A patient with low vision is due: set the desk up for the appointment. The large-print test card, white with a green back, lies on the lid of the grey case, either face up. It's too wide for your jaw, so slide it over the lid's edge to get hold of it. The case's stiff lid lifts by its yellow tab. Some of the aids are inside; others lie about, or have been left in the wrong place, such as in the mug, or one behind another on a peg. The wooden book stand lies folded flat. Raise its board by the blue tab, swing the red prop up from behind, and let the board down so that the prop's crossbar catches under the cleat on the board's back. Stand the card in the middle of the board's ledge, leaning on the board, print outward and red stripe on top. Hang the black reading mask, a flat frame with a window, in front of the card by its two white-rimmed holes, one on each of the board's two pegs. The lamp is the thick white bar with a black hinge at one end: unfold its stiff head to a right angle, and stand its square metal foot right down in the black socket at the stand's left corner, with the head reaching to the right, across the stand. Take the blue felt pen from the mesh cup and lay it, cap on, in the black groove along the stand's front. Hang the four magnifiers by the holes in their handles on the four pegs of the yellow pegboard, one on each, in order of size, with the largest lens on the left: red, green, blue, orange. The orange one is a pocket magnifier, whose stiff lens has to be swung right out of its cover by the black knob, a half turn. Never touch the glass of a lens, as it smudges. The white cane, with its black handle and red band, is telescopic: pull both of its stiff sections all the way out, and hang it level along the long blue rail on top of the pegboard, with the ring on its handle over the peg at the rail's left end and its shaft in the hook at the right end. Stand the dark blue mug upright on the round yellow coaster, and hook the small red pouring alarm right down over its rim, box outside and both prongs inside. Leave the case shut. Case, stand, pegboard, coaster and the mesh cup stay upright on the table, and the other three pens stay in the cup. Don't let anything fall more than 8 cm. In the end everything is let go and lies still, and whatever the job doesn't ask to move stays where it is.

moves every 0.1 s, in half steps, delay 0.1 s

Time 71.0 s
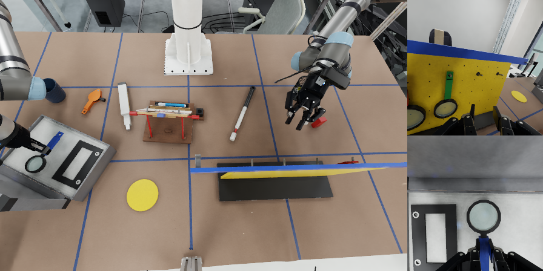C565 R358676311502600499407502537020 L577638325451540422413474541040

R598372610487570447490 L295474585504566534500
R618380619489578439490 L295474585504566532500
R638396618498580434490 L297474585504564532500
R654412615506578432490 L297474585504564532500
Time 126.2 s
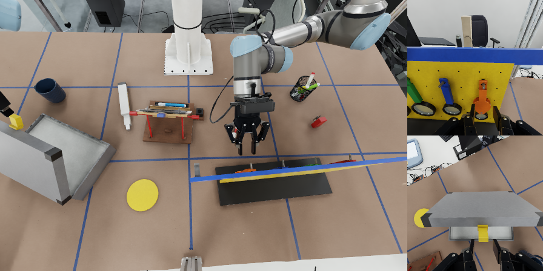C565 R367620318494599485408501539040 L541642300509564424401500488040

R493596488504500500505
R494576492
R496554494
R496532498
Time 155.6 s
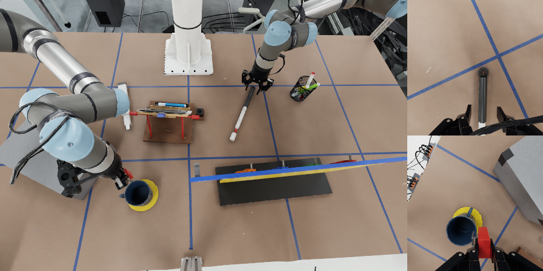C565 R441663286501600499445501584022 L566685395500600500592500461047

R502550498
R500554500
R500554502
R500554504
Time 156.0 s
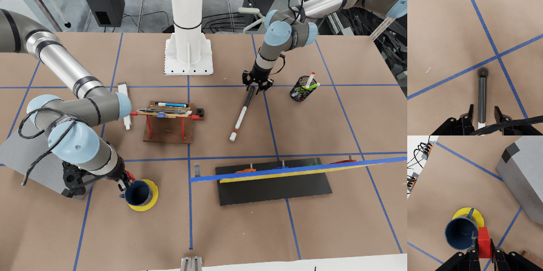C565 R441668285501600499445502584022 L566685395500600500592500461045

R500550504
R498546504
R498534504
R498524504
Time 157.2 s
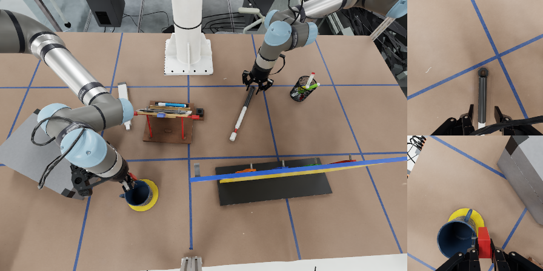C565 R441676286500600499445501584022 L566685395500600500592500461045

hold
hold
R500498500500500500523 L500518502
R500498500500500500523 L502538504
R500470500500500500523 L502564504
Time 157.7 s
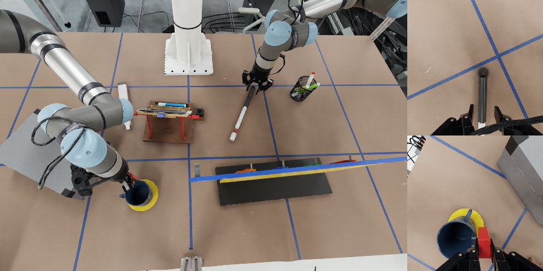C565 R441676286500600499445501584022 L566685396500600500592500461045

R500442500500500500523 L504584504
R500420500500500500521 L504586502
R498408498 L504580502
R498426498 L504560500
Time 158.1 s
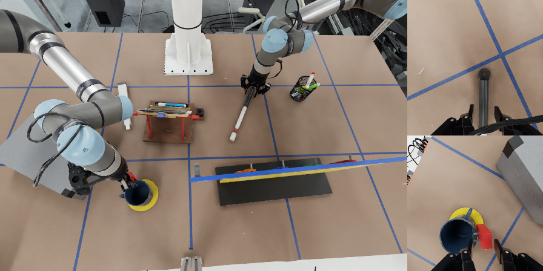C565 R441671286500600499445501584045 L566694396500600500592500461045

R500448498 L502540500
R500468498 L502524500
R502482498 L502512500
R500490498 L502508500
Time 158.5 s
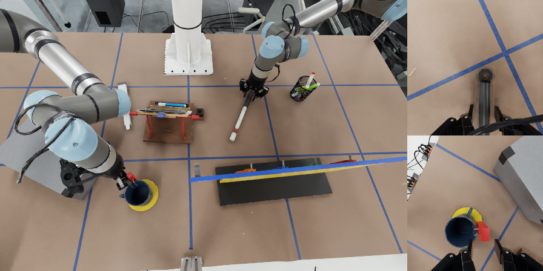C565 R441664286500600499445501584046 L566699396500600500592500461045

R500496498 L502504500
hold
R500504498
R500506500
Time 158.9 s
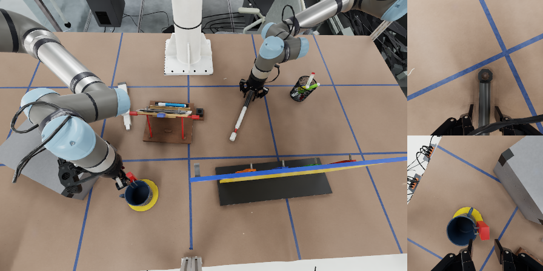C565 R441662286500600499445501584046 L566700396500600500592500461045

R500506500
R500506500
R500504500
hold
hold
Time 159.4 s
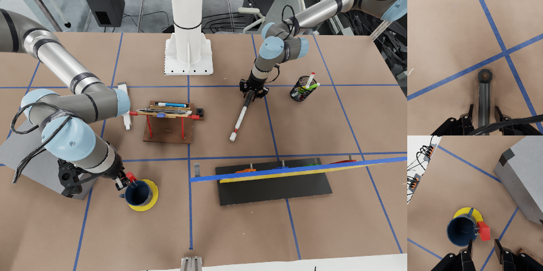C565 R441663285500600499445501584046 L566700396500600500592500461045

hold
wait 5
R510488505498486508500 L500500500500500500460
R518476507493472516500 L500500500500500500460
R531456514488448527500 L500500500500500500460
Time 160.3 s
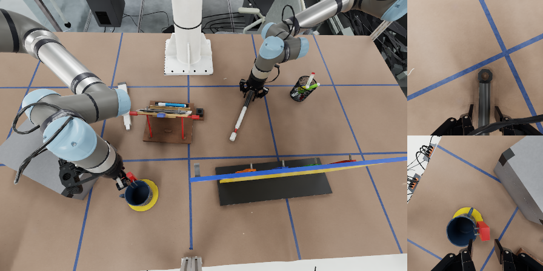C565 R441663286499600499444501583046 L566700396500600500592500461045

R543440518486428537500
R553428523483414547500 L500500500500500500468
R559418523483404553500 L500500500500500500478
R561414525481400555500 L500472500500500500478
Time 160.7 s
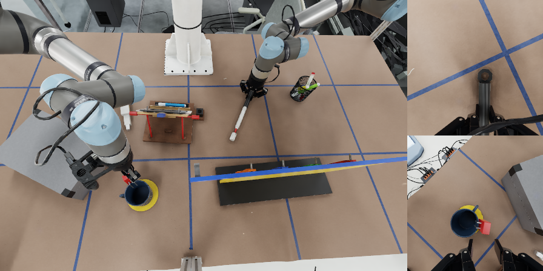C565 R447656288484598490422494562046 L566700396500600500592500461022

R563412526481398557500 L500446500500500500478
R565410526481398557500 L497410478496506496490
R567410526479396559500 L494382458490512493490
R567408524479396559500 L485368413479524485490
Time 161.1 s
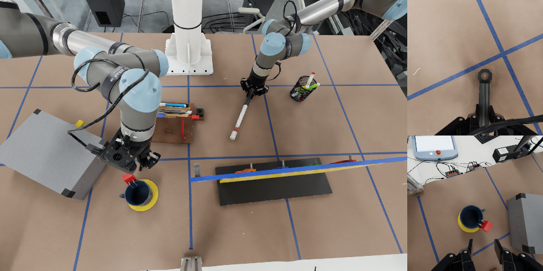C565 R453647291471592474407479530046 L566694395501600500592499460022

R569408524479396559500 L477360377469534478490
R569408524479396559500 L471360346462542472490
R571408524479396559500 L468358328458546468490
R571410526479398559500 L466358320456548465490
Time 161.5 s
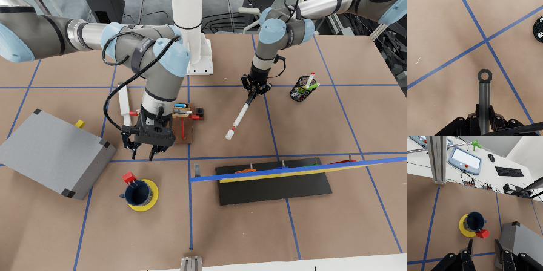C565 R463634294467580450412455487046 L563676380509599486584485448022

R567412526479398559500 L466358316454550465490
R569412526479398559500 L464356314454550465490
R569412526479398559500 L464356312452552465490
R569412528479398559500 L464356312452552465490
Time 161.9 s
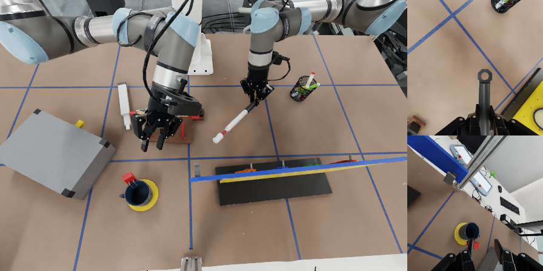C565 R470625296473569432433436461046 L559662361517593467571465438022

R569412528479398559500 L465358310452552463490
R567414528479400557500 L464358312452550463490
R565416528479402555500 L462358312452550463490
R555428523483416547500 L460358312452550465490
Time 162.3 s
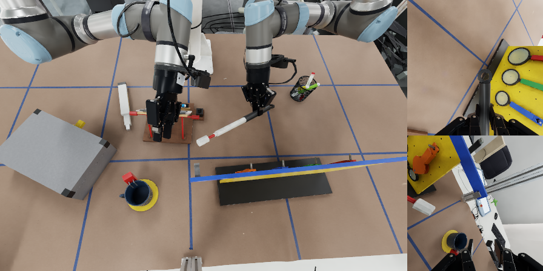C565 R479614300491558419471421447046 L555645338520581445550444434022

R547440521486430539500 L460358312454550465490
R531460514488452527500 L462362316454548465490
R520476509493470518500 L464364322456548465490
R510488505495484510500 L470384348462540472490
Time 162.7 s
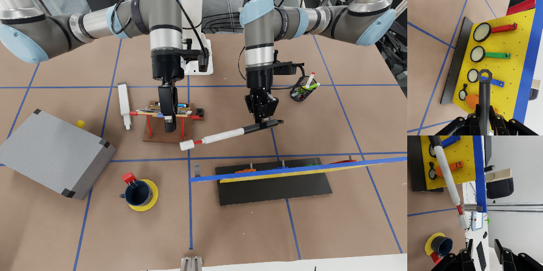C565 R485607302507552415502415448046 L550628316516566427527426439022

R504496502498492504500 L475402374467534476490
L485432413477522483490
L491458445487514489490
L496476470492508494490
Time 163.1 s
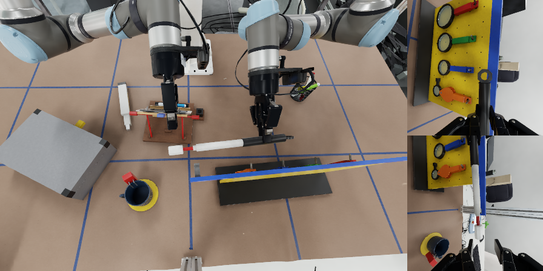C565 R486605303510551415507414449046 L547616299511553416509415448022

L497488484
L498494492
L500498494
hold
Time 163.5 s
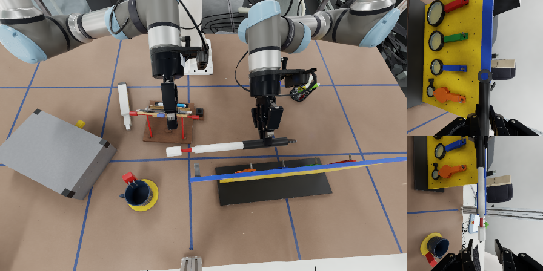C565 R486606303510551415507414449046 L546614297510552415507415449022

hold
hold
hold
hold
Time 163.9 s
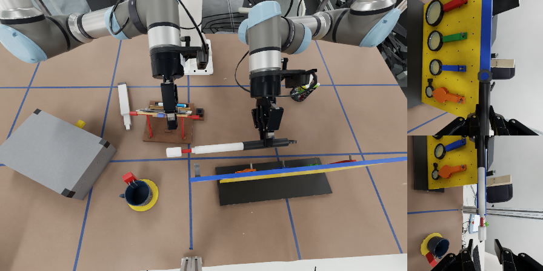C565 R486606303510552415507414449046 L546614297510552415507414449022

hold
R501510482
R502520464500498500500
R505532440
R508540422
R508542420
R508540424
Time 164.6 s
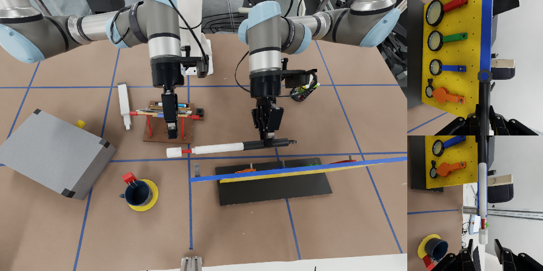C565 R487610296511552415507414449046 L546614297510552415507414449022

R505528444
R504518464
R501508478
R501504488
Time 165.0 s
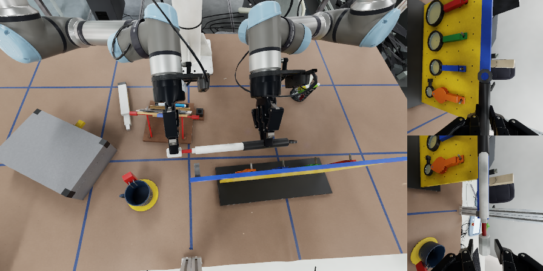C565 R487614290511552415507414449046 L546614297510552415507414449022

R500500494
R500498496
hold
hold
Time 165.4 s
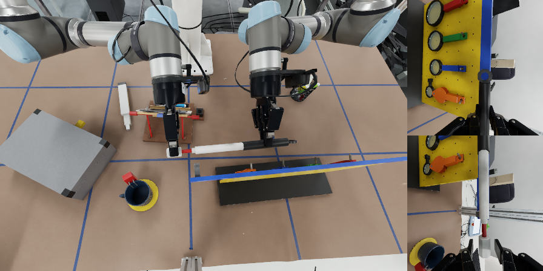C565 R487614289511552415507414449046 L546614297510552415507414449022

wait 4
R500500500500500498460
R500500502500500498460
R500500502500500498460
hold
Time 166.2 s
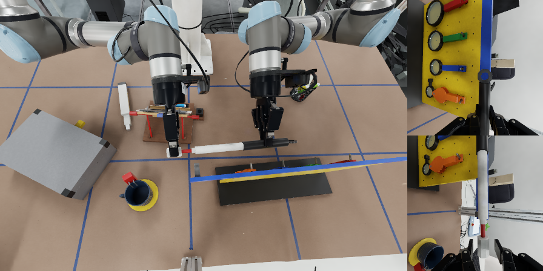C565 R487614289511551415507414449040 L546614297510552415507414449022

R500502500500500500466 L526500503
R498502500500500500478 L554500507
R500502500500500500478 L598500511
R500502500500500500478 L633500515
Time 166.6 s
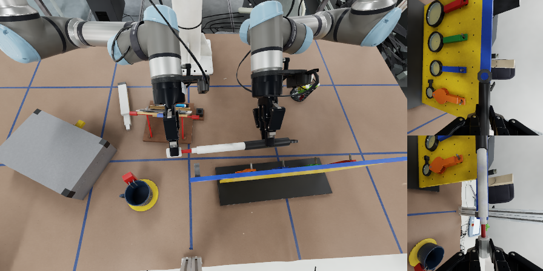C565 R487614289511551415507414449022 L550614298510552415507414449022

L659500517
L675500520
L683500520
L689500523
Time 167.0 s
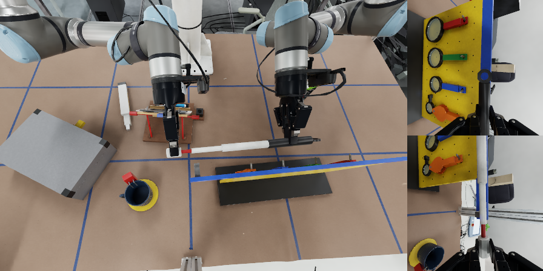C565 R487614289511551415507414449022 L569615300510552415507414449022

L691500523
L691498523
L691498523
L691498523
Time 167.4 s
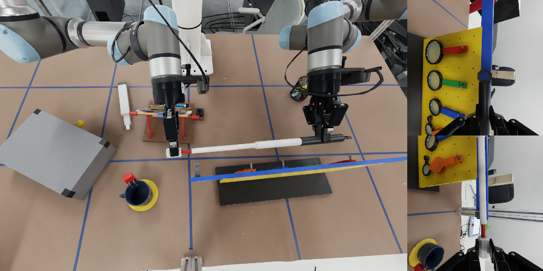C565 R487614289511551415507414449022 L591615302510552415507415449022

L691498523
L691498523
L693502523
L693502523
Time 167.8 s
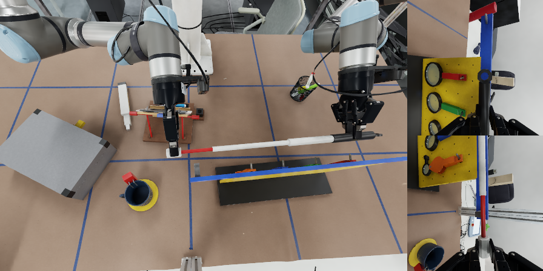C565 R487614289511551415507414449022 L614615305509552415507414449022

L679502522
L663502519
L629500515
L600500512
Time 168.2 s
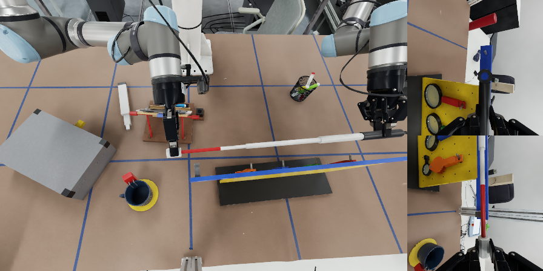C565 R487614289511551415507414449022 L632615307509552415507414449022

L572500508
L554500507
L538500504
L526500501
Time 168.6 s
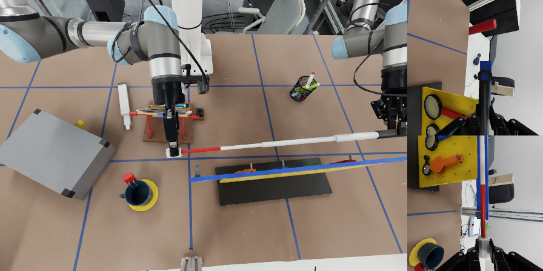C565 R487614289511551415507414449022 L641615308509552415507414449022

L516500501
L510500501
L508502500
L506502500
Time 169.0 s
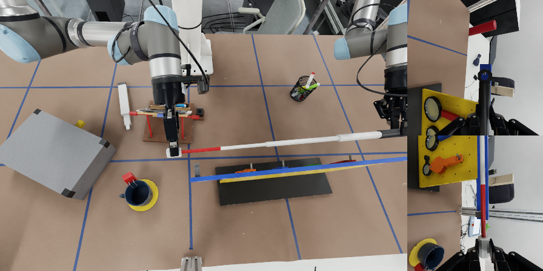C565 R488614289511552415507414449022 L643615309509552415507414449022

L506502500
L506502500
L506500500
R501500480500500502490 L507510480500498502490
R504502462 L510518461
R505504450500500504490 L511524449
R503504440 L509524444500498504490
R501504444 L507522450
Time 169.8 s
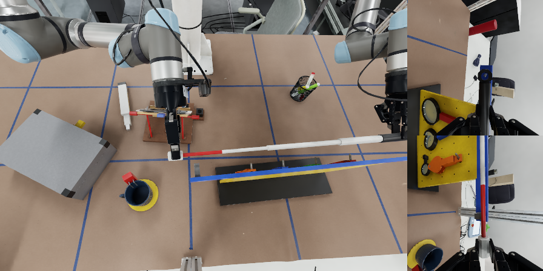C565 R488614286511552415507414449022 L644617305509552415507414449022

R501504448 L506518456
R501504452 L506516460
R501506454498500502490 L506514464
R498514464 L506512470
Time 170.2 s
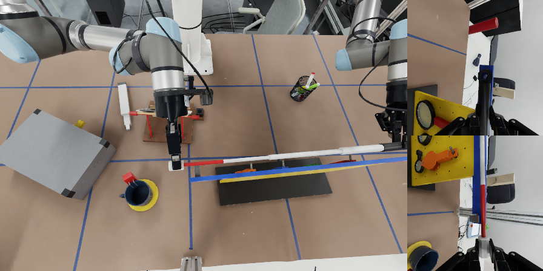C565 R489615281511552415508415449022 L645619300509552415509415449022

R498522472498500500490 L503512476500500498490
R495530482500500498490 L503512482
R495536490500502496490 L503510488500500496490
R494530494 L500508492
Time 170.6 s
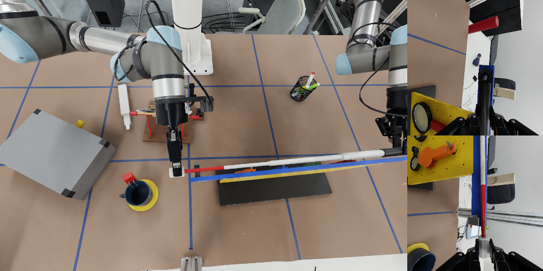C565 R490618277511552415508414449022 L645621297509552415508415449022

R492524496 L500506496
R494518498 L500504498
R494510498
R494506498
